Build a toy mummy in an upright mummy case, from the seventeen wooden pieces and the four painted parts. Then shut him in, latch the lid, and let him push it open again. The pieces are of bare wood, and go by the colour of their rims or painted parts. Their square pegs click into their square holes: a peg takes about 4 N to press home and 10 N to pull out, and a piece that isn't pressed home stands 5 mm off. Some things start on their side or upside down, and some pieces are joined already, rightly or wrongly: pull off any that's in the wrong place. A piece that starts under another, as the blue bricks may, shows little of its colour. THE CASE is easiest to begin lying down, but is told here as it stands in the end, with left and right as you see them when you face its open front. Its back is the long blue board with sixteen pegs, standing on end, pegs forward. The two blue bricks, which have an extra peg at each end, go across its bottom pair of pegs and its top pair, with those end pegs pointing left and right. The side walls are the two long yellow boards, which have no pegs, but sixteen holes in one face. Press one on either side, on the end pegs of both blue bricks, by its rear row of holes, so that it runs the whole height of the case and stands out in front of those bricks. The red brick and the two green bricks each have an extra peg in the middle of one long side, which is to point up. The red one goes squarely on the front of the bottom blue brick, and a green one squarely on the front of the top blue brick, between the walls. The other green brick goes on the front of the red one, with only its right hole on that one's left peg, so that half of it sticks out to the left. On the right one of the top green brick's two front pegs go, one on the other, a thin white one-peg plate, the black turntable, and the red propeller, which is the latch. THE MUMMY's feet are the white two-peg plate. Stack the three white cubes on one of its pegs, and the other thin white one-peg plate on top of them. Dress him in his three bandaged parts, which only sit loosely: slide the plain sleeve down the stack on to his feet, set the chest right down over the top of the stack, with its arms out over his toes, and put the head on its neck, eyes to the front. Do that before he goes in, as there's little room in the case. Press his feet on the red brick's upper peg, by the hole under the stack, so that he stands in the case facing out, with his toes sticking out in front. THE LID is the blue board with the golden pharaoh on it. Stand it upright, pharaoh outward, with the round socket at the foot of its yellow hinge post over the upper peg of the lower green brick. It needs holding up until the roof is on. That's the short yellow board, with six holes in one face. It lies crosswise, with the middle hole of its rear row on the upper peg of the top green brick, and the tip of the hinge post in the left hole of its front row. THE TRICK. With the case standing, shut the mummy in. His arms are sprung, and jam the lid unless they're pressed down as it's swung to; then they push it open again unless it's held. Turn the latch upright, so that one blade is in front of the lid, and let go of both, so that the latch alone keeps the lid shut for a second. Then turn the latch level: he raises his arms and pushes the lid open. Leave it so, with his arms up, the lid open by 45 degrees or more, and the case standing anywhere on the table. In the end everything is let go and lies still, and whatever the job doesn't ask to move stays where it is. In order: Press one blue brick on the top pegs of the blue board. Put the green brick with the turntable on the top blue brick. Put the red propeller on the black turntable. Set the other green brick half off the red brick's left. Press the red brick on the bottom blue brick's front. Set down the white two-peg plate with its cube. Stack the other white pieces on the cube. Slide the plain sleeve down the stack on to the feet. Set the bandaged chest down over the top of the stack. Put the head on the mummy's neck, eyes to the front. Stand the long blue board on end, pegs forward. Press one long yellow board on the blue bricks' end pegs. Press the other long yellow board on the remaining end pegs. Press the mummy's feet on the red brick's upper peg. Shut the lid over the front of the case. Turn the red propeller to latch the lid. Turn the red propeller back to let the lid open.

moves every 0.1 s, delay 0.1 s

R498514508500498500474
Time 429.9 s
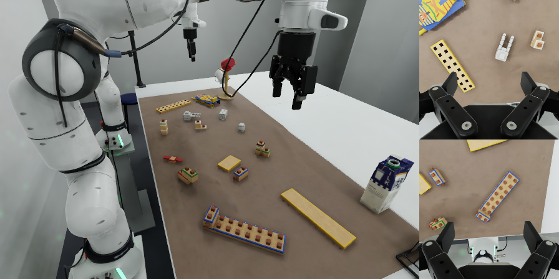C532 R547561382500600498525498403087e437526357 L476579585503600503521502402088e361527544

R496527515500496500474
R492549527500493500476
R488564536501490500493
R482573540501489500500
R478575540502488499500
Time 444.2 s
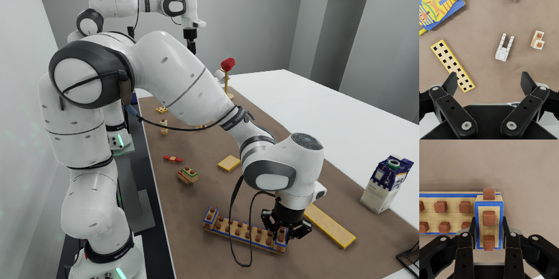C532 R552657353499600501593501464032e451530356 L476579585503600503521502402088e361527544

R489527498496506500490
R489527497499507501490
R490527497502506503490
R491524497500503504490
R492521498497500505490
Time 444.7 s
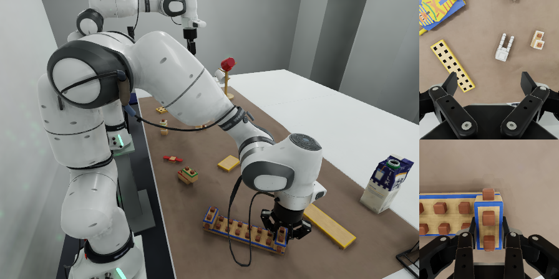C532 R552657353501600502593500462032e450530356 L476579585503600503521502402088e361527544

R495511498497499503490
R498501498497499502490
R499499498497499502490
R500497499
R500497499
R500497499
R500497499
R500497499
R500497499
R500497499
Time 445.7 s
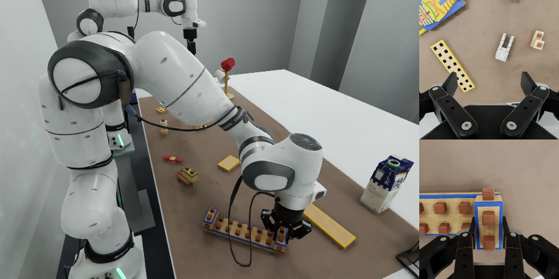C532 R552657353500600501593500464032e451530356 L476579585503600503521502402088e361527544

R500498499
R500498499
R500498499
R500498499
R500498499
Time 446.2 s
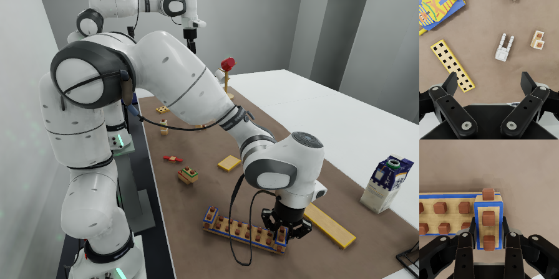C532 R552657353499600500593501463032e451530357 L476579585503600503521502402088e361527544

R500498498
R500498498
R500498499
R500498499
R500498499
R500498499
R500498499
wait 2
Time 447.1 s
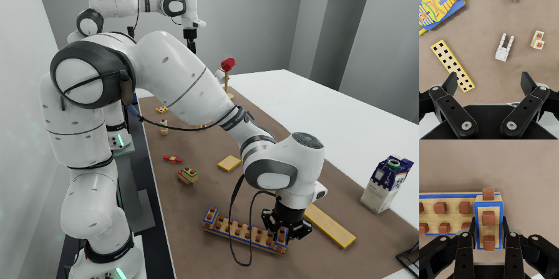C532 R552657352499600499593501463032e451530356 L476579585503600503521502402088e361527544

R500498501
R500498501
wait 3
R499499500501500499530
R499499500501500499530
R499500500501500499530
R499501501501500499522
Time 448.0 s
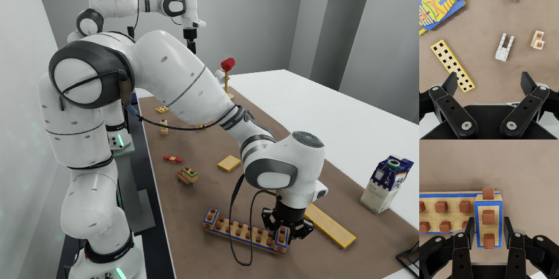C532 R553656352500600500593500462053e451530356 L476579585503600503521502402088e361527544

R498503501500500500508
R497504501
R497504501
R498504501
R500502501
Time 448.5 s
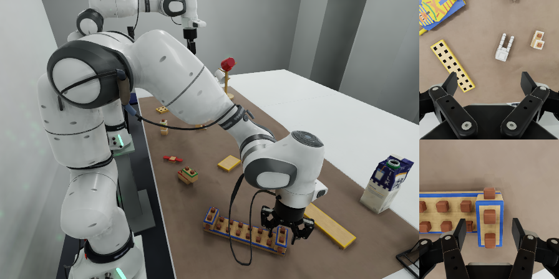C532 R552656352499600500593501463062e450530356 L476579585503600503521502402088e361527544

R501501500
hold
hold
R501485502
R501470503500501501500
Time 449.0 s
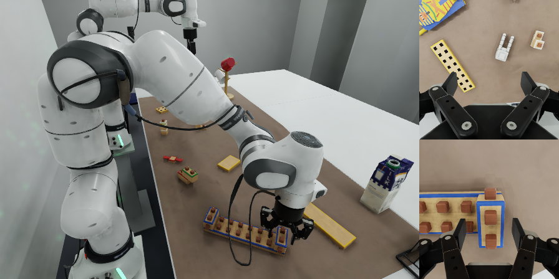C532 R552656352500600500593500463062e450529356 L476579585503600503521502402088e361527544

R502457525500510501500
R503448545499519501500
R505455566499526501500
R506467579499530501500
R507480582498532502500
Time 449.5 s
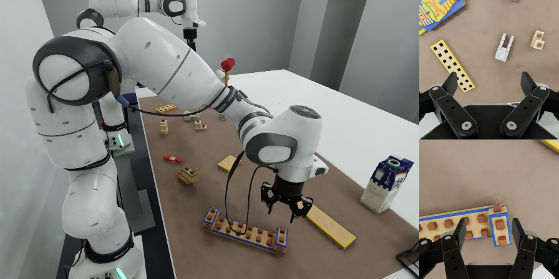C532 R553641370501600501581500442062e445528357 L476579585503600503521502402088e361527544

R508489581498533502500
R511495580498534503500
R514499581498534503500
R516503582498534503500
R516504584499534503500
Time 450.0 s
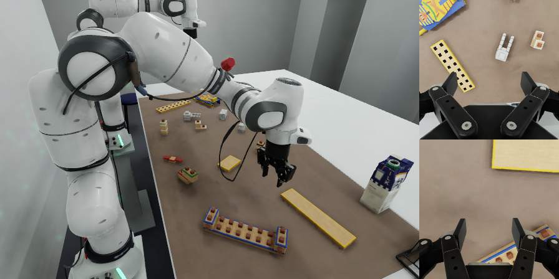C532 R553637402502600501549500413062e447529364 L476579585503600503521502402088e361527544

R516505585499534503500
R516505587499535503500
R516505588499535503500
R516505589500535503500
R516507590500535503500
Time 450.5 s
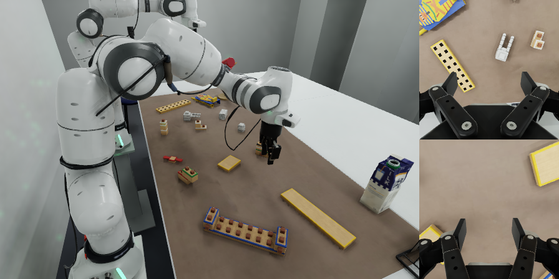C532 R556637433502600501506501400062e457535375 L476579585503600503521502402088e361527544

R515509591500535503500
R515512593500534503500
R514516594500534503500
R513518580500528503500
R512519565500523503500
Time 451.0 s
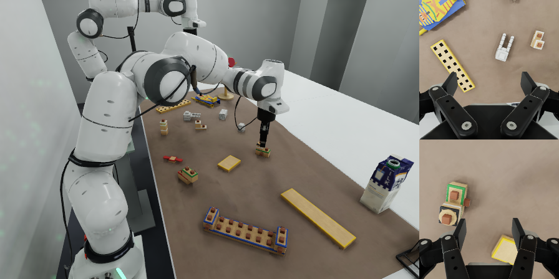C532 R559639462502600500466501406062e465545388 L476579585503600503521502402088e361527544

R511514541500514503500
R509509523500508502500
R506504512500504502500
R502501508500502502500
R499500507
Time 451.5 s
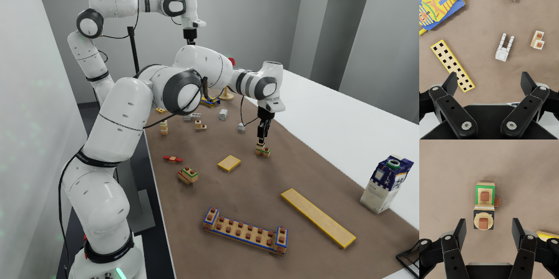C532 R562643473502600501453501412062e471554397 L476579585503600503521502402088e361527544

R499502507
R500503507
R501504506
R501503504
R501501502
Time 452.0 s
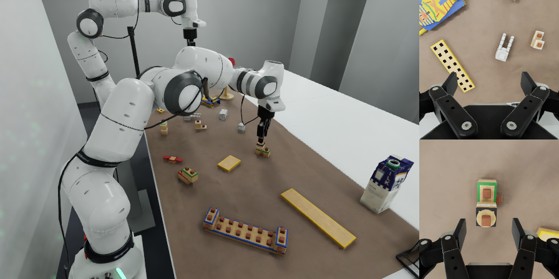C532 R561644475500600500452500412062e471556398 L476579585503600503521502402088e361527544

hold
R500498499
R499498498
R499499498
R499499498
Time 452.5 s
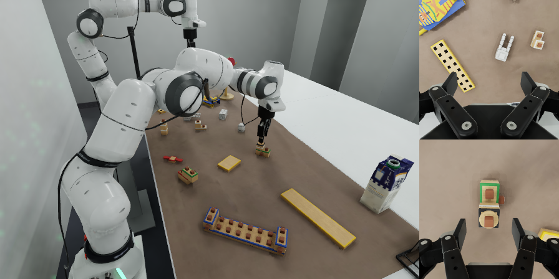C532 R562643475500600500452500412062e472557399 L476579585503600503521502402088e361527544

R499499498
R498499499
R498499499
R498499499
R498499499
R498499499
R498499499
R498499499
R498500499
R498500499
R498501499
R498501499
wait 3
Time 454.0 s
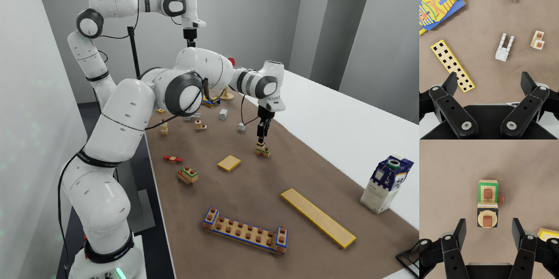C532 R561643475500600500452500412062e472556398 L476579585503600503521502402088e361527544

hold
hold
hold
R501511501
R501520501
R502525501
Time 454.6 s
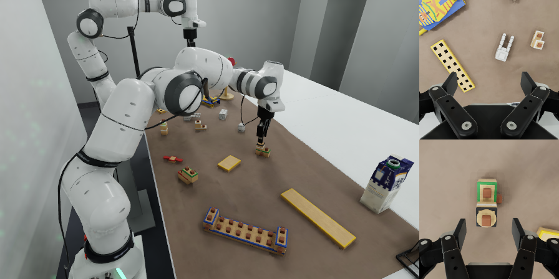C532 R561644475500600500452500412062e471556398 L476579585503600503521502402088e361527544

R503521501
R504520502
R505518503
R505518504
R505517504
